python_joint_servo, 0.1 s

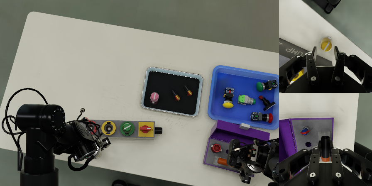R joints 104 -32 -75 93 -113 2 21, 260 -353 63, -6 1 -100, -99 9 6, 21. L joints -103 14 59 -114 -35 18 10, 217 193 58, 1 -1 -100, -60 80 -1, 47. Camera 135 9 1374, 25 4 -97, 18 -98 0
right.servo_j([1.808, -0.563, -1.310, 1.629, -1.976, 0.026, 0.370])
right.gripper.move(0.021)
left.servo_j([-1.801, 0.237, 1.022, -1.996, -0.608, 0.309, 0.175])
left.gripper.move(0.047)

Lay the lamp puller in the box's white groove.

right.gripper.move(0.006)
left.servo_j([-1.785, 0.224, 1.015, -1.984, -0.607, 0.315, 0.190])
left.gripper.move(0.048)
